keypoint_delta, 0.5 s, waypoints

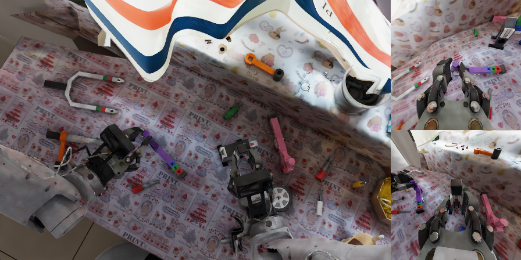R 100 916 157, -28 18 94, 96 1 28, 28. L -119 957 208, 65 35 68, 68 14 -72, 15. Camera 1030, 0 97 23, 100 0 0

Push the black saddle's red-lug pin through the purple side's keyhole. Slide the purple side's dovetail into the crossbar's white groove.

R503499500485501495514502503 L500501499510504489489500511
